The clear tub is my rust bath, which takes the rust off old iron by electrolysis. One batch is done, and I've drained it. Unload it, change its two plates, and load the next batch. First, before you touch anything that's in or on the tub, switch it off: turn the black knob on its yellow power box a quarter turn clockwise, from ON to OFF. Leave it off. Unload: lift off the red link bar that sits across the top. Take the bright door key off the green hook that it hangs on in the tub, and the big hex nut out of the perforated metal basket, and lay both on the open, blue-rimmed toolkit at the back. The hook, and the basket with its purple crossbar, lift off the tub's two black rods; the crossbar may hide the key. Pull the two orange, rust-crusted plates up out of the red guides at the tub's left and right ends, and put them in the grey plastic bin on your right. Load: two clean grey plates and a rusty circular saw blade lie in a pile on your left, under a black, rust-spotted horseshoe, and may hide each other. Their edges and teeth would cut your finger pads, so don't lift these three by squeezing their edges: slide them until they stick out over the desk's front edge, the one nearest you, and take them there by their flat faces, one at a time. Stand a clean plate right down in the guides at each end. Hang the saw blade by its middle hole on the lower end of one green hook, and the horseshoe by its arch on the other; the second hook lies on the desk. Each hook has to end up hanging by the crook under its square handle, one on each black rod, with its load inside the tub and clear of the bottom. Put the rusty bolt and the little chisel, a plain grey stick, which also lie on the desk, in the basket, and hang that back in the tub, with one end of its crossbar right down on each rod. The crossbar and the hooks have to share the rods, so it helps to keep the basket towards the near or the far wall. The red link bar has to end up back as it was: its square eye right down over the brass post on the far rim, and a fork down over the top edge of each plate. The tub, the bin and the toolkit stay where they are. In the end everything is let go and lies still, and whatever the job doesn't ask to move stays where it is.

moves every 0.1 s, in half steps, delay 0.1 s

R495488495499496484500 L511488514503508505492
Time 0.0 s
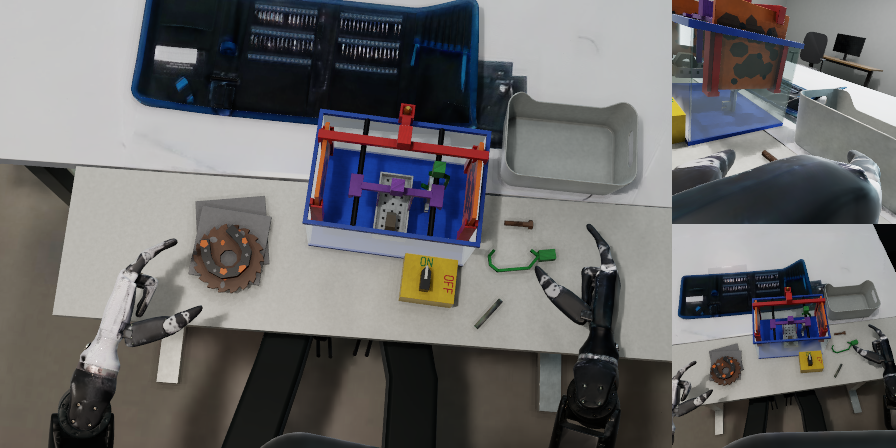C576 R582804314436510576574481565086e574805207 L447784300592504538463482591086e412805203

R488482492498492470500 L523478530507516513492
R480478484499488464500 L528472537512524520493
R475484477497488464500 L526474539515528523495
R467492470495488464500 L527476543515530525494
R461496467495486464500e501500475 L530474545516528527500
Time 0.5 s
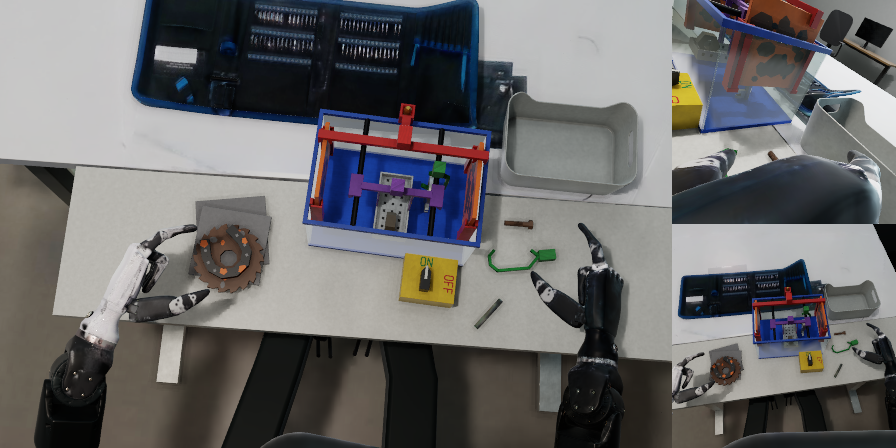C576 R577799312436528571561462570086e578804204 L452780306596515523481473595076e404803217

R454502463495484464500e492504473 L534470548518526527495
R451502461497486468500 L538468547518528527500
R447506462497484468500 L541468551518528527495e477458609
R449508461496482468500 L541466553520526527500
R456508464496482468500e488504480 L545466550520524527495
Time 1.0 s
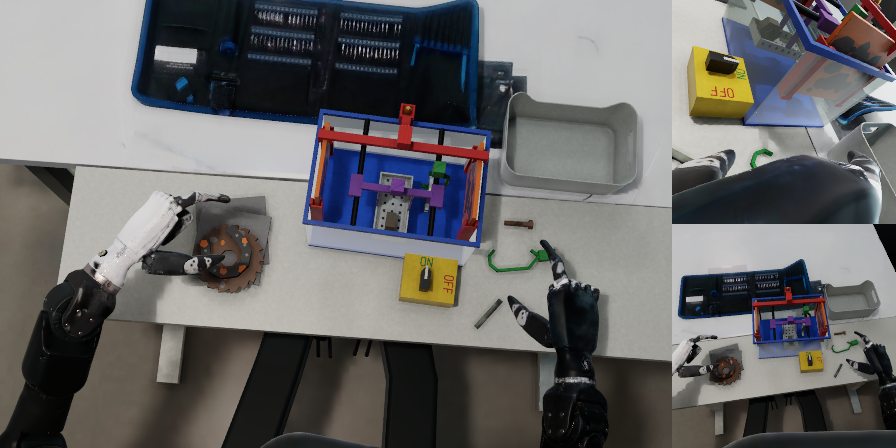C576 R565798303440550562536447577086e580803199 L461775317594535503511460591068e397795240

R459508468497482466500e480508484 L547466550522524526500
R457506472498480470500 L551466549522526526495
R458506474498478470500 L551466549521524524500
R467508478499478467500e505498495 L552464546523524524495
R472508481499478467500e504498497 L554466544525524523500
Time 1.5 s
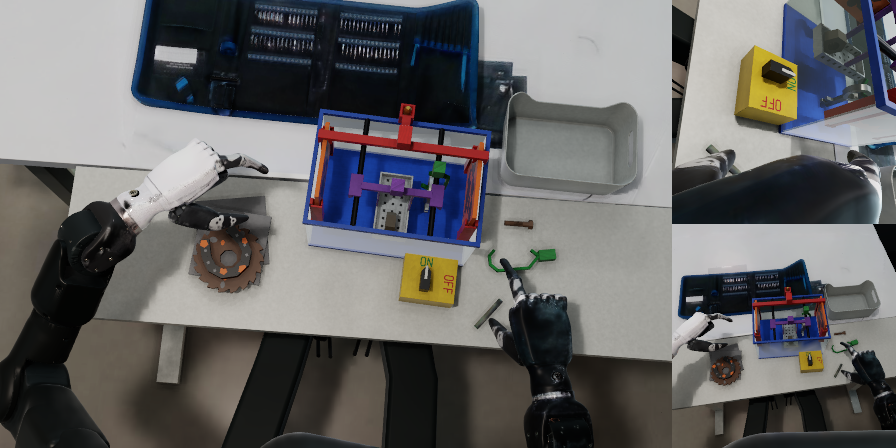C576 R555800296449569552504442581086e581802196 L472770327583556492540452579059e399785263

R475506487500480471500 L556466542525522523495
R477504488502478469500 L559468537525522523500
R484504493503476467500 L560470533527522523495
R487502498503476467500 L561472530527522523500
R492502502503478467500 L561474526527520521500
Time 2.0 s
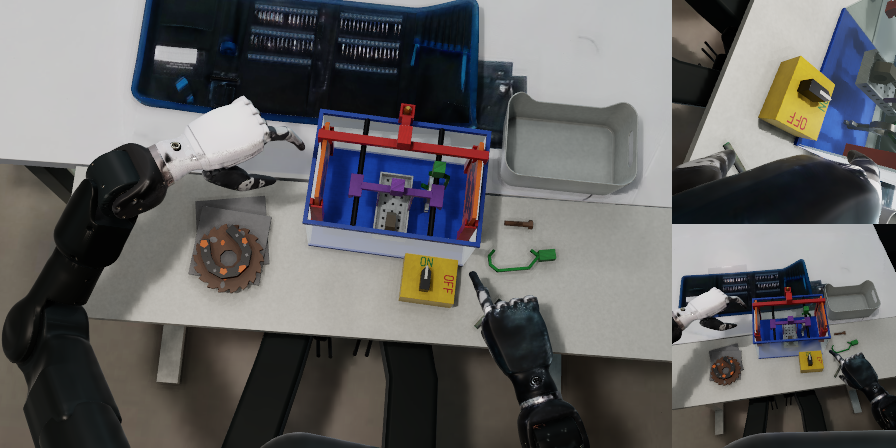C576 R550801292461581544473444578086e586800197 L483765336567574492563449558051e407773280

R495502503506478468500 L560474524527520521500e539440553
R497502505506476468500 L561478520529520523494e534438548
R500502508505476466500 L557476521531518522494
R502500512507478466500 L557476517531516520495
R502500512508478468500 L548482517532516526500
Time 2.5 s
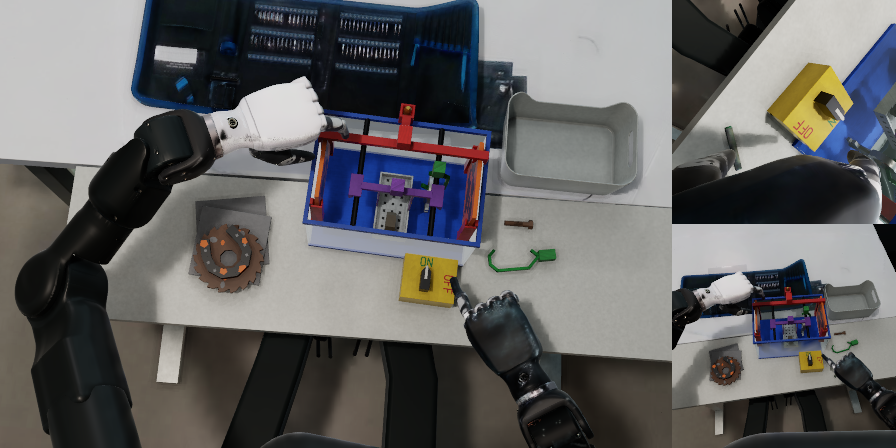C576 R548802292476588542442453567086e595794202 L497763341552586501580451535044e415759292

R504500511508478468500 L544480517533516524500e517394533
R507500513508478468500e551450539 L544480515535514523500
R507500513508478468500e556444542 L545480511535512523500
R513498516509480463500 L548482506535514519500e539446519
R513498516511480465500 L551490502533514520500e538446517
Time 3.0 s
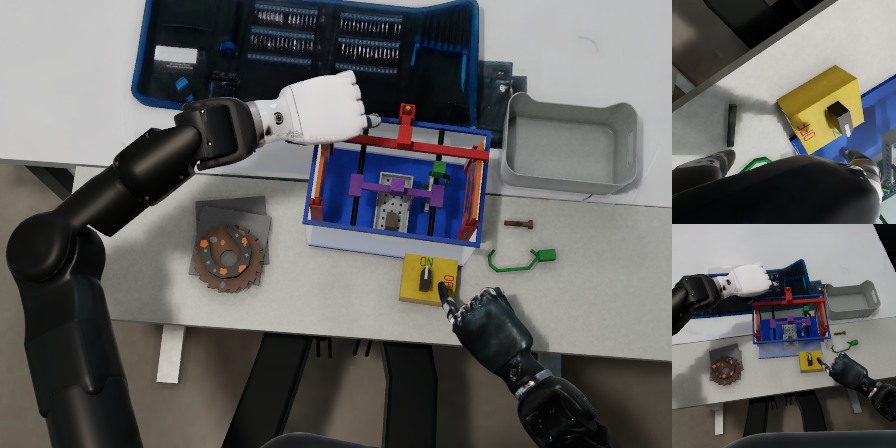C576 R548803293492589544419468550086e604785210 L506761345535591522591462514043e419740298

R507500513510478467500e536450537 L546490503535512521500
R506502511510480467500e537444539 L547486501535512519500
R511496516513480465500 L546492497534512517500
R509494516514480467500 L540496496534510517500e532456508
R504500511512480469500 L536498495532508518500e530452506
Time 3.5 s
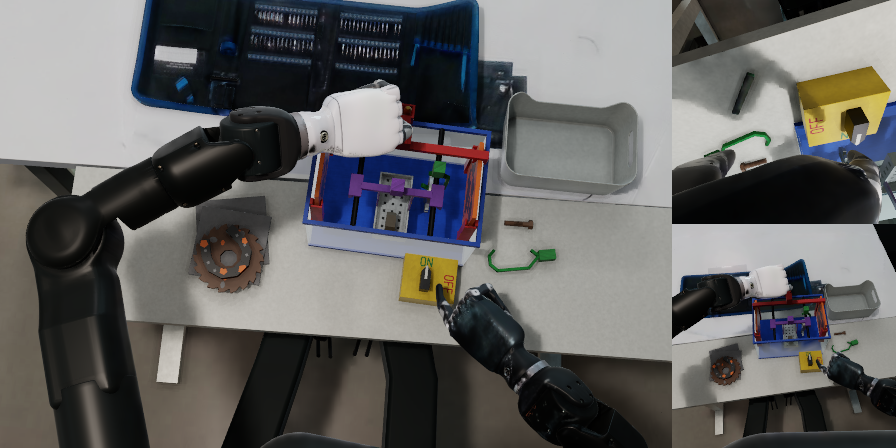C576 R549803295509584553405490531086e611775218 L514761346522587545597477497043e426732301

R504500507507488482500e519456531 L524492497523506514500
R503500505501496494500e520456529 L525492495523506512500
R508494511 L522498499527504513500
R506494509 L521504494520504510500e521472502
R503500505 L519504494514504507500e521472502
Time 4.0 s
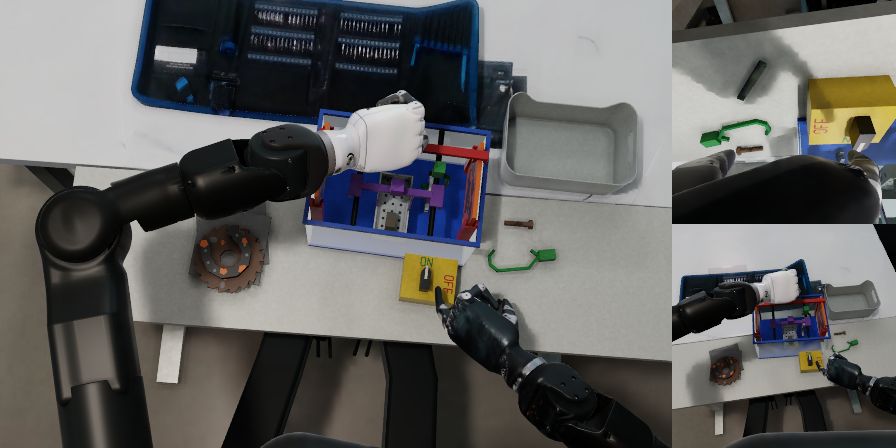C576 R550803296514581557403501523086e615768223 L518762347514577562599490490043e430727301

R503502504e507480515 L518502496514504509500
R503502504e508476517 L522504496516504507500
R504498507 L520508496513502505500
R504496507 L513506495507502503500
R501498506 L509500496
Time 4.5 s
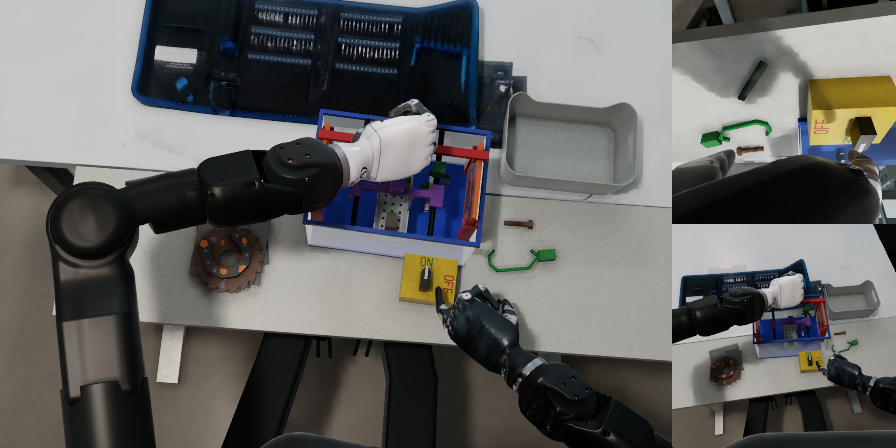C576 R550803296514581557403501523086e616765224 L521763347511571570599496488043e434724302

R501500504 L505498497e508490500
R501500504 L505498497
R503500504 L507496496
R501500504 L509494496
R501502504 L509496496
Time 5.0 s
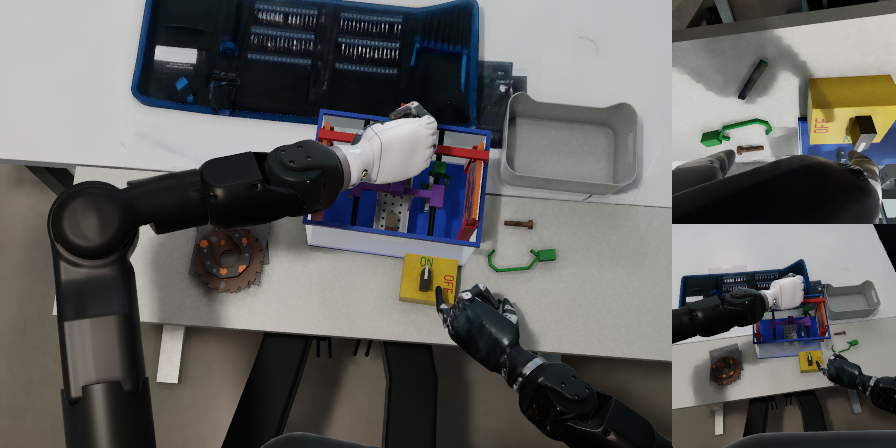C576 R550803296514581557403501523086e616765224 L521765347510570570599498488043e434723302

R501500504 L509496496
R501500504 L509496496
R501500504 L508496498
R501500504 L505496497
R501500504 L504498497
R501502504
hold
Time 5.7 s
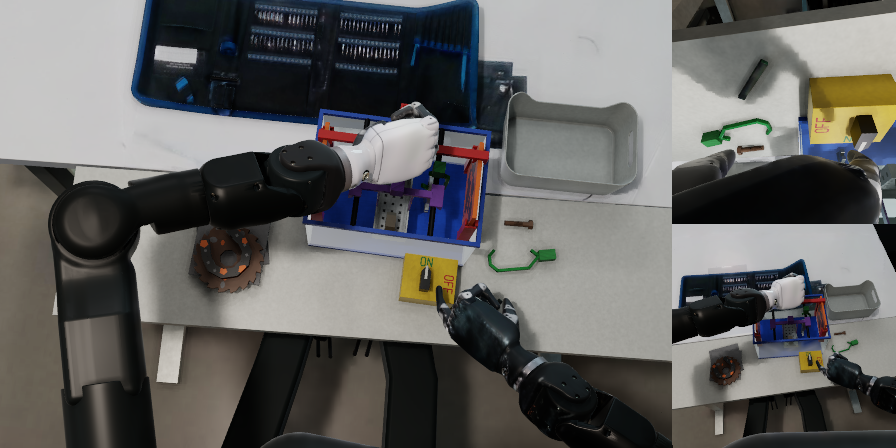C576 R550803296514581557403501523086e616765224 L521764346511570571599497488043e434723302

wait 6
R498504500
R498510500
R498512498
R496514499
R495518497
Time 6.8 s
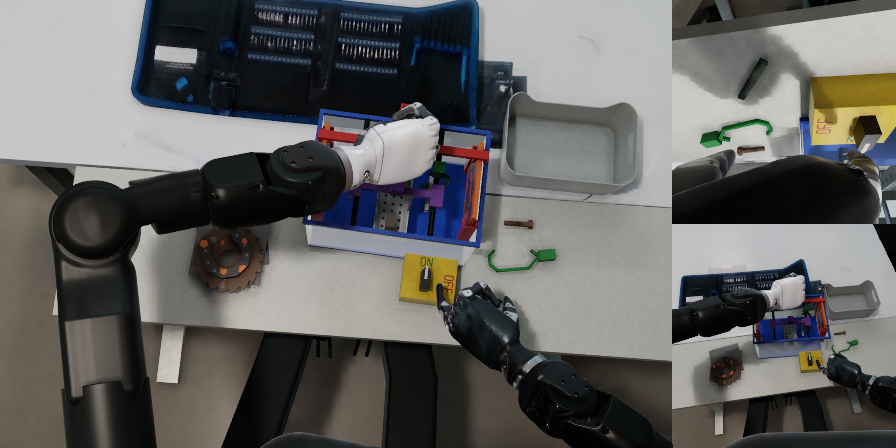C576 R550804297515580558403501524086e615765225 L522764346511570571599497487043e434723302

R495516497e499500504
R495516497e499498506
R496514499
R498508502
R492506500
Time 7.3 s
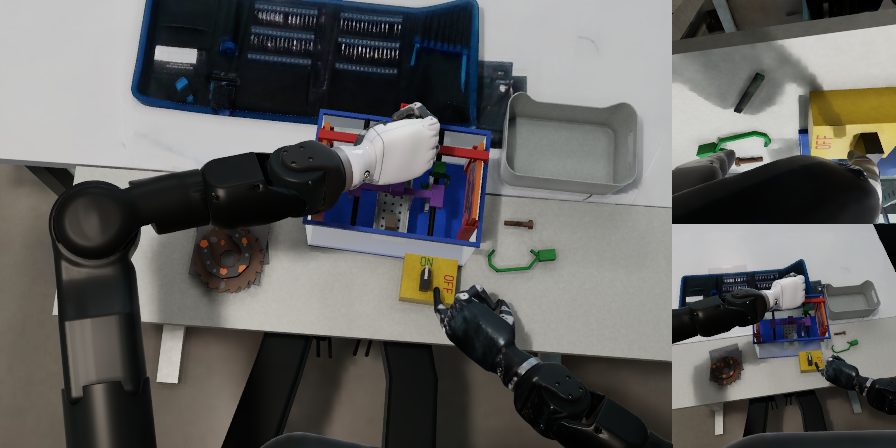C576 R550808296514581557403501524086e615766225 L522764346511570571599497487043e434723302

R488504500
R484504499
R484502499
R484500499
R481500498
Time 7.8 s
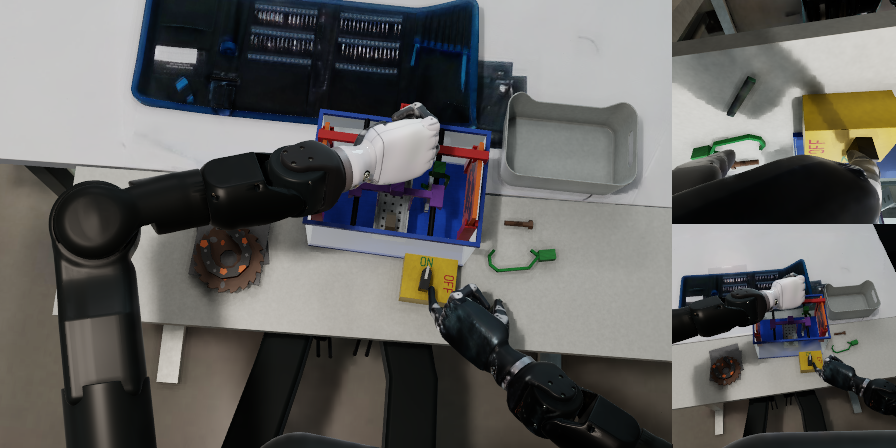C576 R548809297515581557403501524086e613768226 L522764346511570571599497487042e434723302

R482498500
R480498502
R478496504
R479496508
R482496510
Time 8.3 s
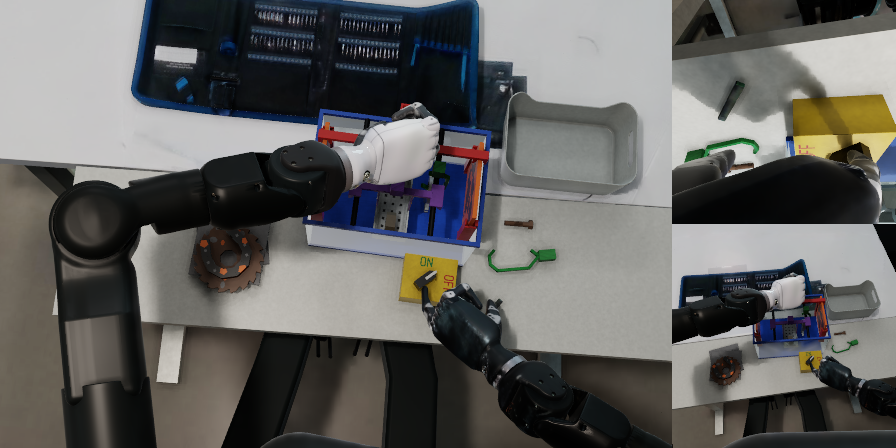C576 R545810297516581556403501525086e612770228 L522764346511570571599497487042e434723302

R486496511
R488494513
R493496516
R497496513
R500500500
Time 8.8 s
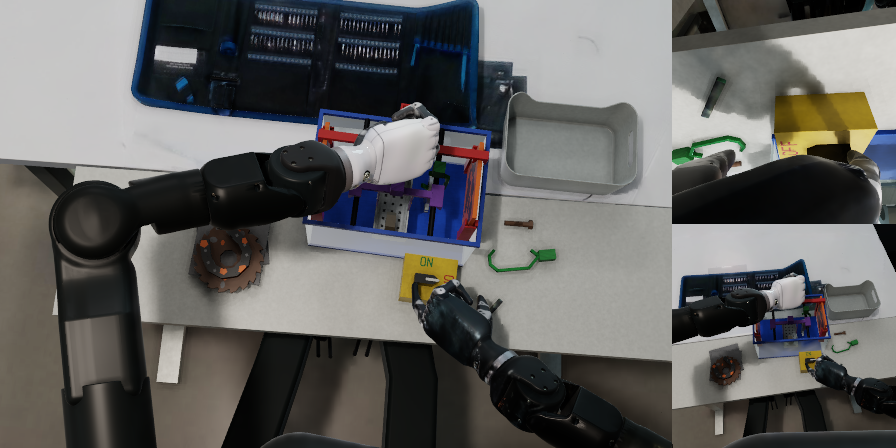C576 R542810298514582556403501523086e610770230 L522764346511570571599497487042e435723302

R500500500500500500500
hold
hold
R500492488 L500520500
R499482474 L500538500
R503456477502500500494 L500548498
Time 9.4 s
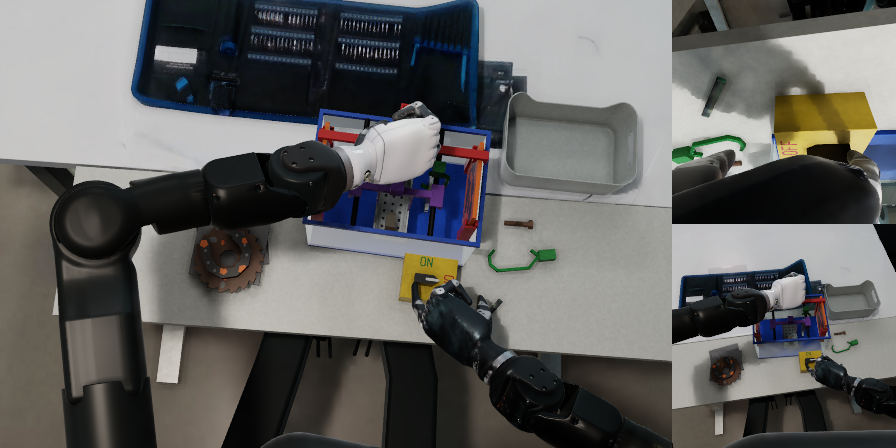C576 R542809297514581557403501523086e610770230 L522764347511569571599497488042e435724302

R511438483504498499494 L498548498
R515446493 L500532498
R516452509511496496481 L500518500498500500460
R516454519515494495481 L500508500500500500460
R518444527513494495477 L498504500500500500488
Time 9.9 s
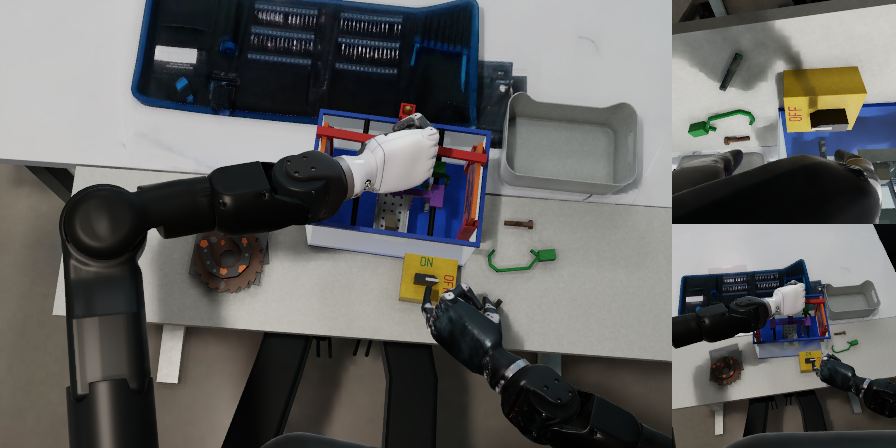C576 R544797296513579560402500522067e614764230 L523772346512570571599497487016e435728302

R523438532511496496484 L496502501500500502488
R521438534511496496494 L496502503500498502488
R521442530509498496492e515442515 L496502503
R519446525505498497492e515442515 L496504503
R519450523505498497500 L496504503
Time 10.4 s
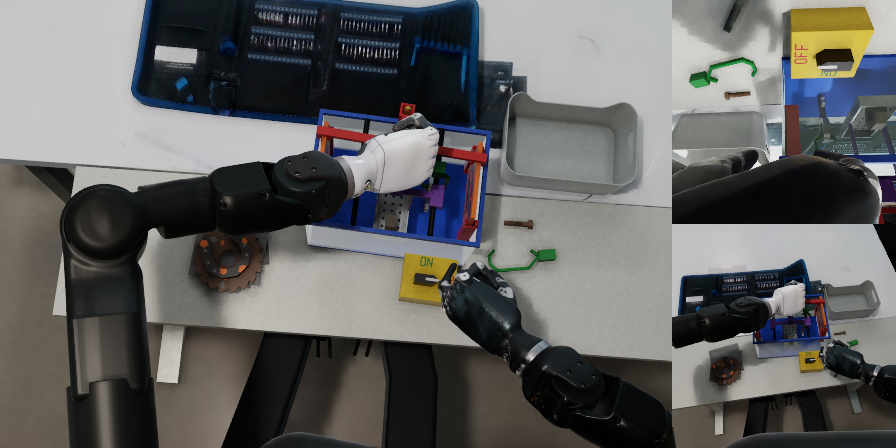C576 R547784302511573567402499518042e617754232 L523772346511570571599497487016e435728302

R516458519505498497500 L496504501
R513468514 L496504501
R507482507 L496504503
R507486507504500497500 L496502503
R507488507e505476503 L496502501
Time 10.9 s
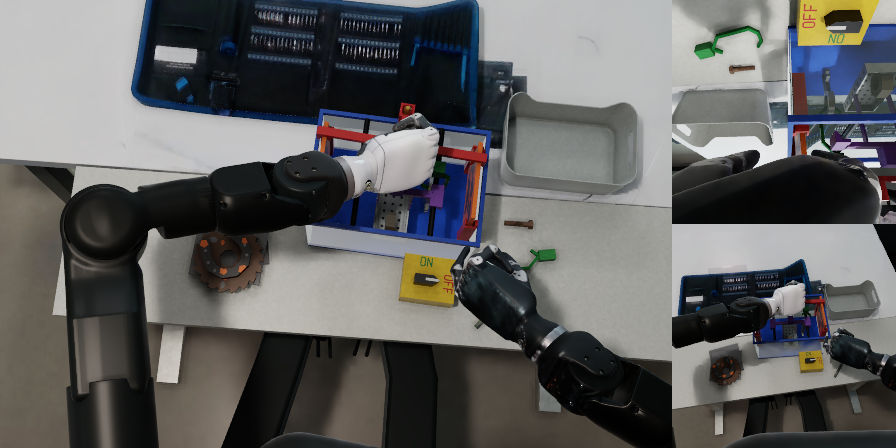C576 R550776306511571569401499517040e619747233 L523772346511570571599497487016e435728302

R508488509502498498500e505472503 L496504501
R510484508 L496504503
R508484509504500499500 L496504503
R507486507 L496504501
R505490505 L496504501
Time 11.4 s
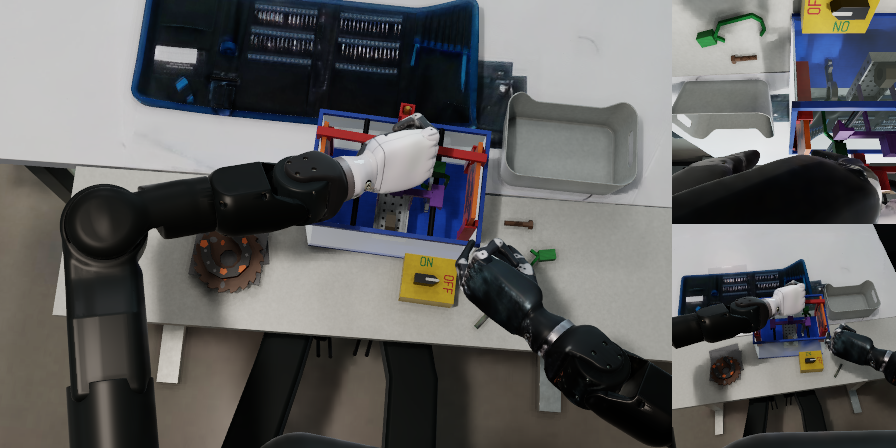C576 R551773308511570570401500516040e620743234 L523772346511570571599497487016e436728302

R505494503 L496502503
Re502488502 L496502503
L496504503
L496504501
L496504501
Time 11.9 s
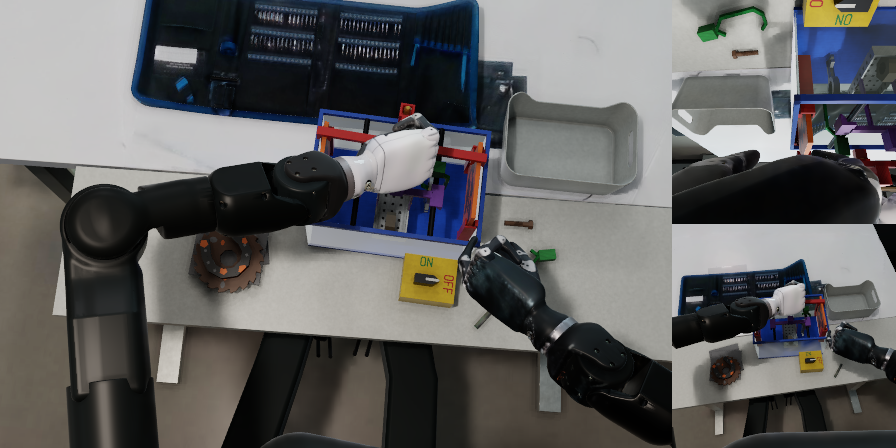C576 R552772308512570571401500516040e620742234 L523772346511570571599497487016e436728302

L496504503
L496502503
L496502501
L496502501
L496504503
L496504503
L496504503
L496504501
L496504501
L496502501
L496502503
L496502503
L496504501
L496504501
L496504503
L496502503
L496504501
L496504501
L496504503
L496502503
L496484503
L496466501
L496448503
L500434500
L487430497
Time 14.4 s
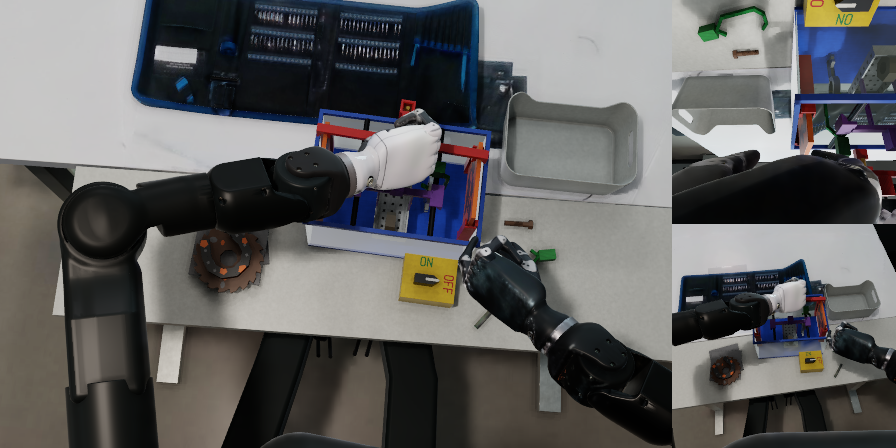C576 R552772308512570571401500516040e620741234 L523767346510570570599498488016e435725302

L473430495
L444456497504496497490
L425482495504494497490
L417502493502494498490
Re500488502 L439506500502494500490
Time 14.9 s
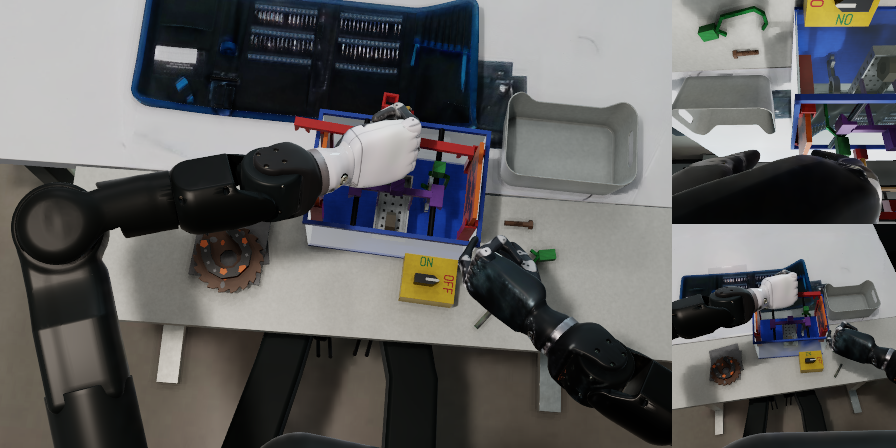C576 R552772308512570571401500516040e620741234 L514756343512569571599496487016e426718299

R486490513e492486522 L440510498507482494490
R470478524502498498500 L431512494512474487490
R472478524 L446518487506484491490
R459488531 L446520495505482493490
R449498541 L448516496508478490490
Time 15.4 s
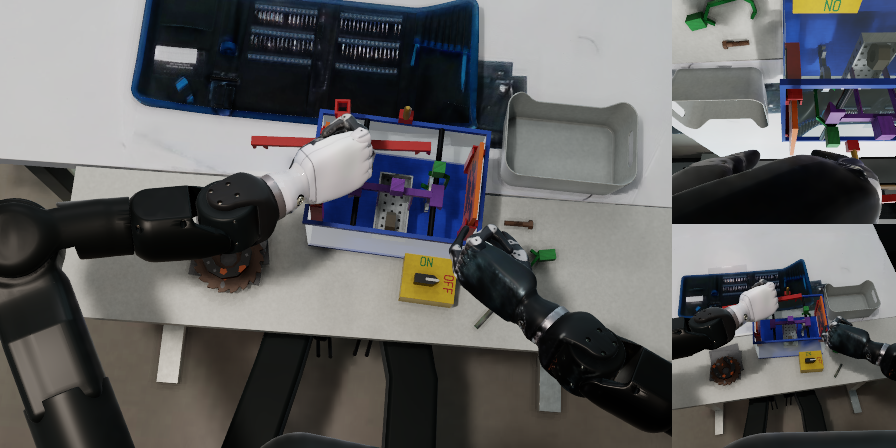C576 R548769312512569571401500516040e617739240 L500758341506564577600490501016e414723296

R432498549 L447518490508478488490
R451498528 L462518492503488493490e469554488
R453496530 L458520492501486494490e466566484
R451496541 L446522495504480489490
R439492549 L437532492503478487490
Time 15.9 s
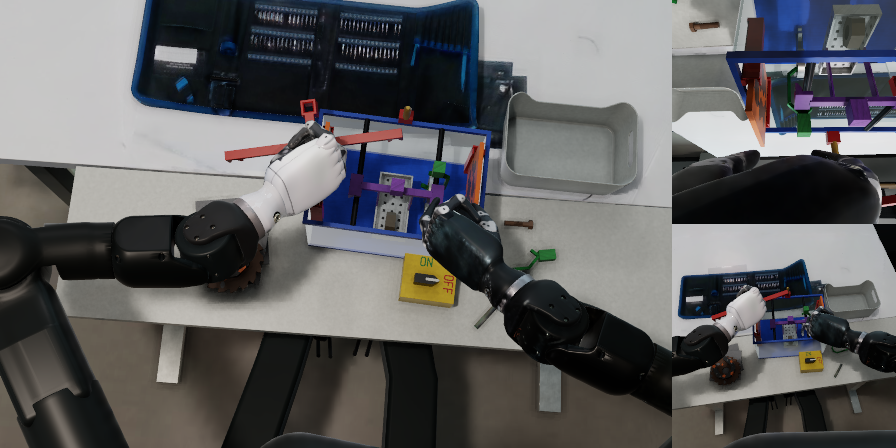C576 R538768322512569571401500517040e609741252 L490759340499557582597481514016e406733293

R443492538e454488552 L429534492503476487490e459570468
R453494528e463486540 L425536491503474487490e457580462
R464492524 L429542490500476488490
R479494515 L429546492498478490490
R491498504 L425540495500476490490e464564452
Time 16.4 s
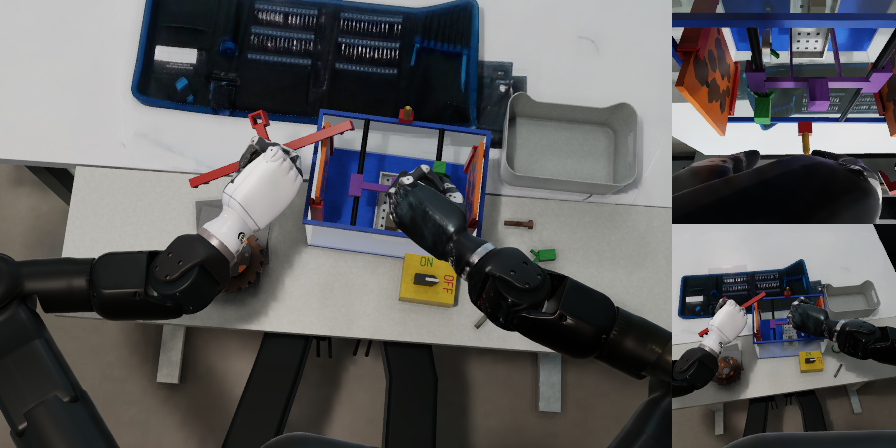C576 R528767330511569571401500515040e601740261 L475765339489553584590469531016e398747286

L423540495500476490490e464572446
L447540492494484493490
L448542494493484495490
L438532498496482493490
L427538501496478493490e472554444
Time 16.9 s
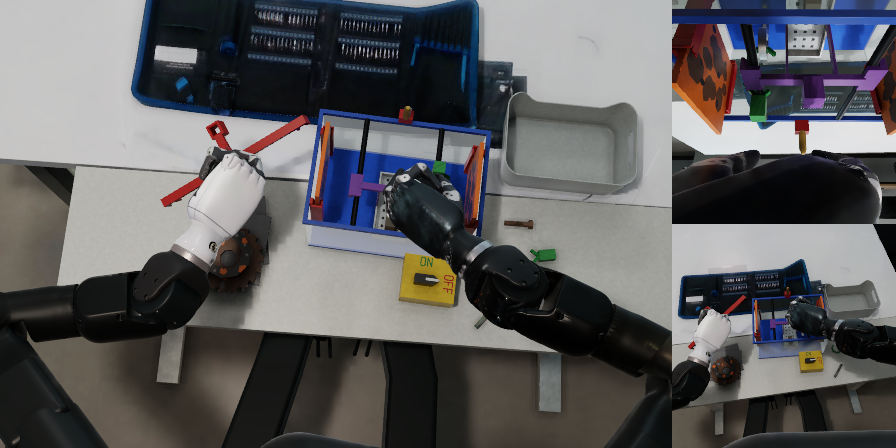C576 R527767330511569571401500515040e600740262 L462771338481554582581461544016e391758277

L447534499497486496490e482554453
L450540496493486497490
L442546498491484498490
Re500488502 L433544503491482498490e484536454
Re500488502 L453532501494488499490e494540460
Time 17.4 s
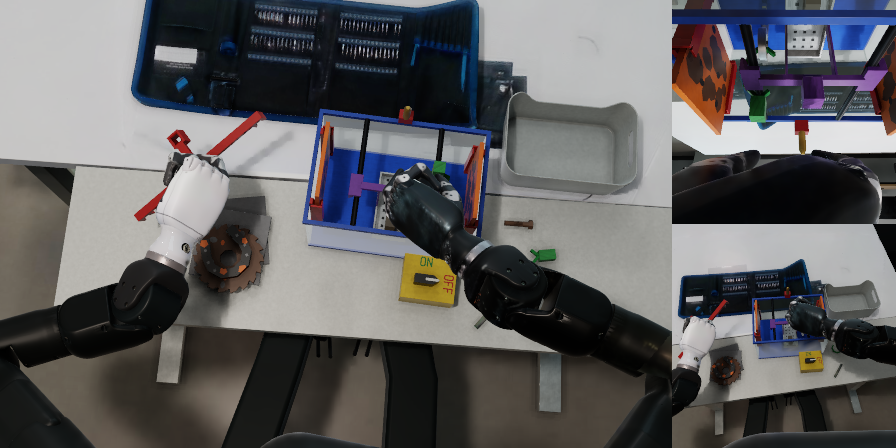C576 R527767330511569571401500516040e600740262 L448778339472558577572460556016e387766268

L453538499490486500490
L449548502486486501490
L438548507486482503490e496528468
L458530505492488502490e504536471
L460538502488488502490
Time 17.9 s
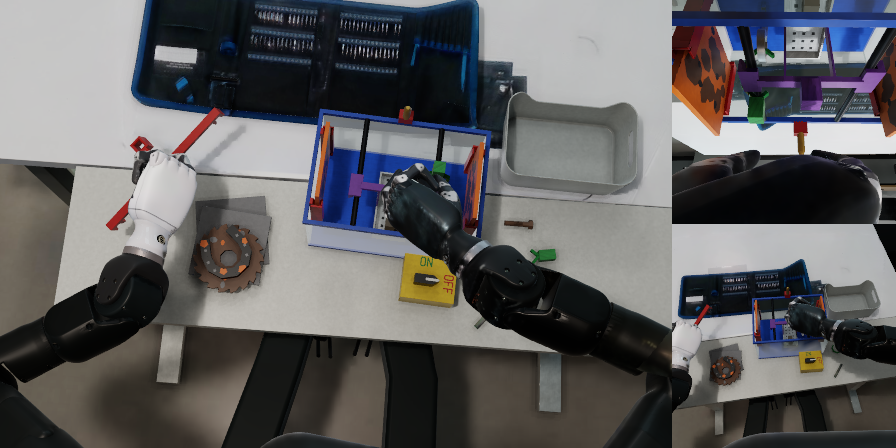C576 R527767330512569571401501515040e600739263 L435787341462563567564466568016e385771261

L456550503481486508490
L449548509480484510490e508522490
L449548510479482515490e516524497
L453554508474480513490
L472536504482488510490
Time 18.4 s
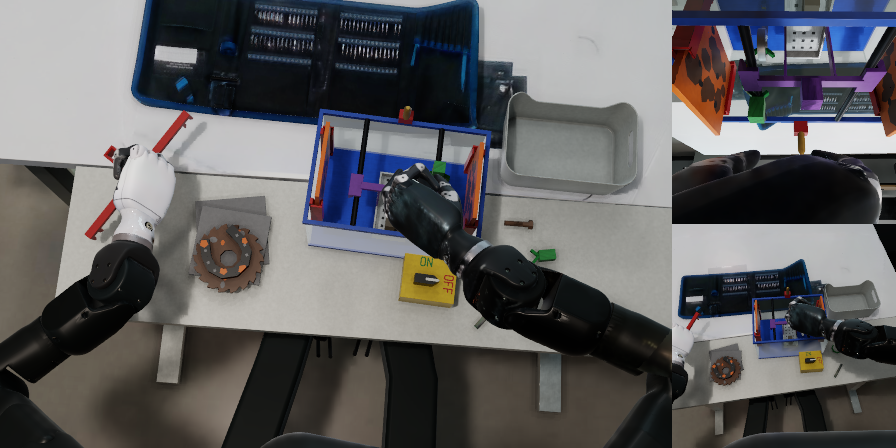C576 R527767330511569571401500515040e600739263 L424798342449569551557483581016e387776259

L483526508490492510490
L483532508490492510490
L482536504488492511490
L490528502493496506490
L496524503
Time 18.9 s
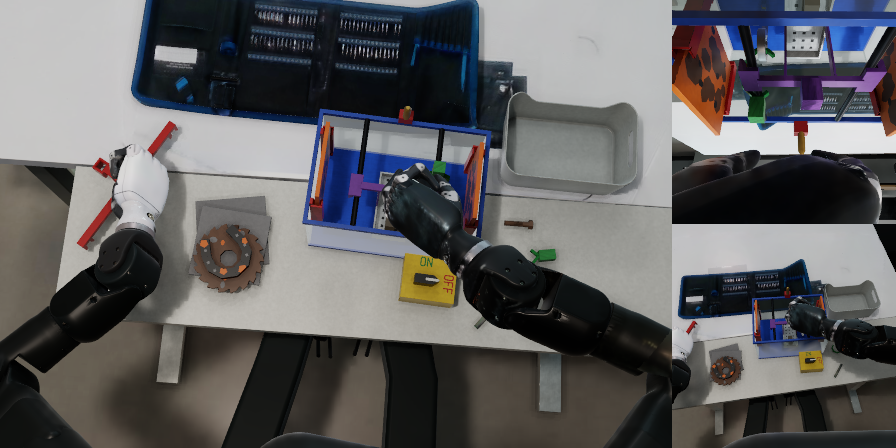C576 R527767330511569571401500515040e600738263 L419807343440570538551497586016e390777261

L498522502e511520492
L500520500
L500520498
L500518498
L498516498
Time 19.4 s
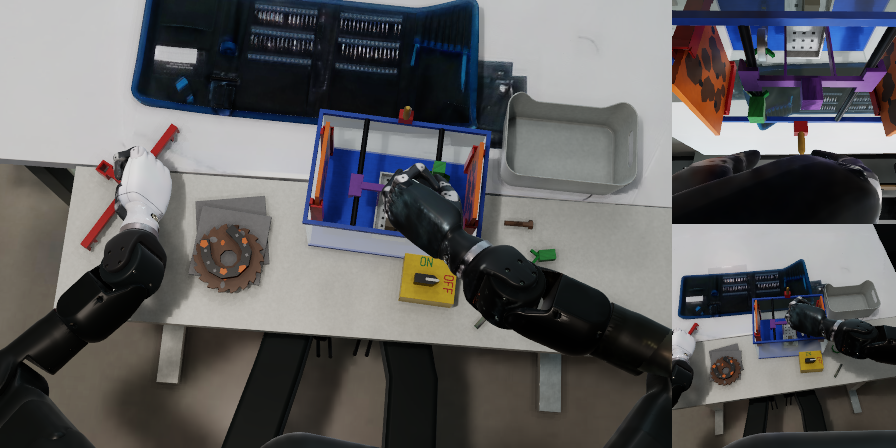C576 R527767330511569571401500515040e600738263 L419812344439570538551498586016e392780260

L500516498
L498512498
L500506500
hold
L500504500500500500526
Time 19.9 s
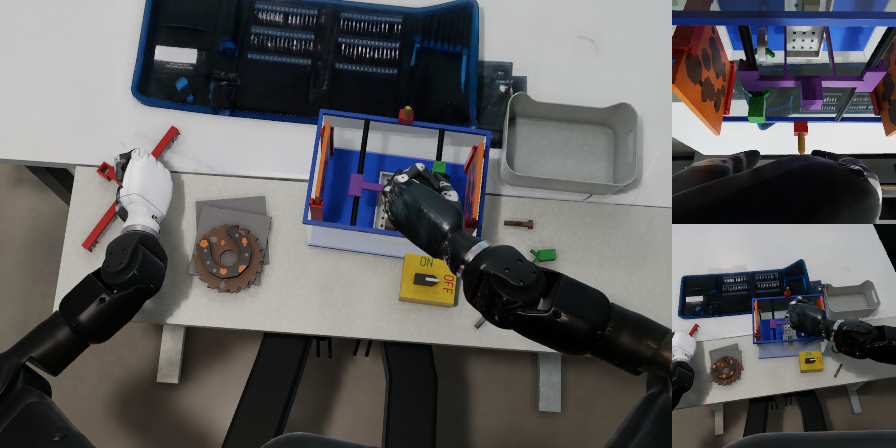C576 R527767330511569571401500515040e600738263 L419813344439570538551498586016e392781260

L498504500500500500526
L500504498500500502515
L500502498500500502505
L500504498
L498504498
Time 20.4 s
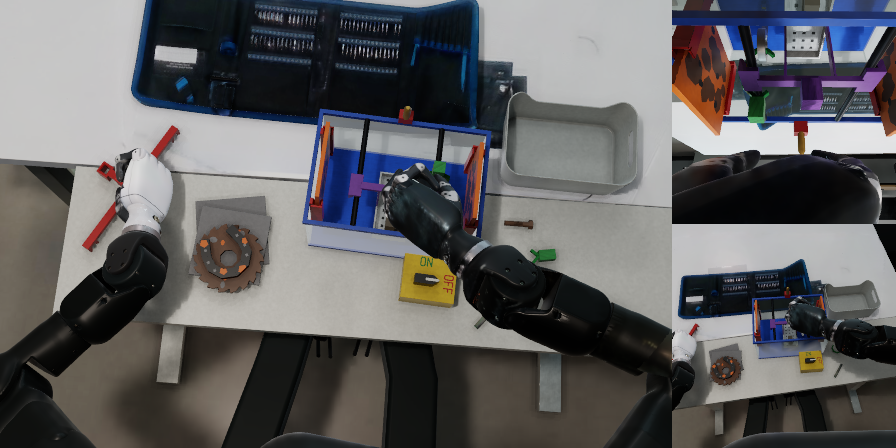C576 R527767330511569571401500515040e599739263 L419814344439569538551497586031e392781260

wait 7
R480516502 L500476500
R460532502 L500450500
R459552500 L512440489500514500500
R471566496 L517436482502524500500
R487562497 L527460464502532502500
R493554495 L535482454502538502500
